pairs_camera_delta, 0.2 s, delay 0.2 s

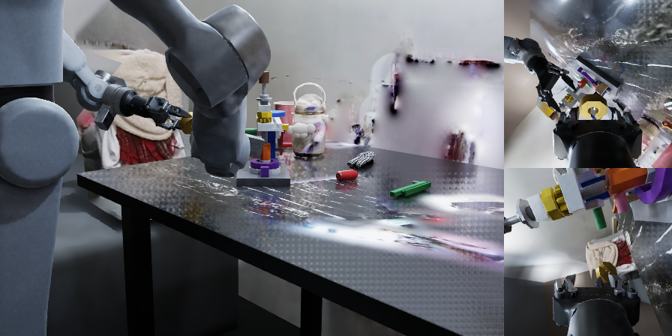R -109 -124 1301, -20 -29 93, -30 93 23, 68. L -152 -113 1379, 89 30 -34, 17 48 86, 54. Camera 304, 0 -98 -22

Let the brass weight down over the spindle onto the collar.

R: position x=+0 y=+0 z=+0 rotation rx=+0.0 ry=+0.1 rz=+0.0 grip=+1 | L: position x=+18 y=-16 z=-14 rotation rx=-9.9 ry=+0.8 rz=-5.7 grip=-41
